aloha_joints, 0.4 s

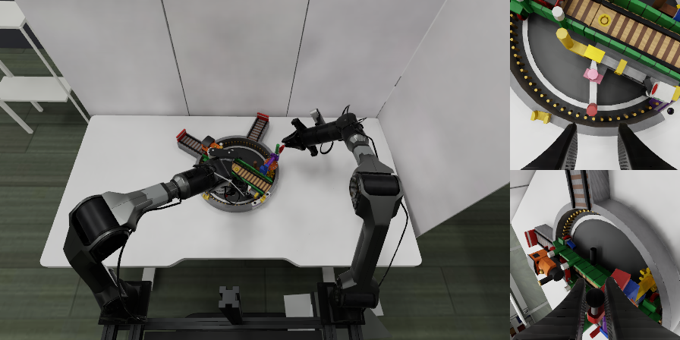R joints -2 124 -95 53 64 2, 475 -161 140, 22 72 -66, -37 -56 -74, 13. L joints -50 103 -76 20 54 -52, 301 38 140, 33 -3 -94, -12 -99 -1, 28. Camera -106 -36 939, 51 -2 -86, 1 -100 3
[-0.878, 1.799, -1.333, 0.343, 0.948, -0.907, 0.28, -0.032, 2.166, -1.653, 0.933, 1.110, 0.043, 0.13]

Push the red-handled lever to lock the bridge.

[-0.878, 1.799, -1.333, 0.343, 0.948, -0.907, 0.29, -0.010, 2.214, -1.735, 0.933, 1.126, 0.064, 0.10]
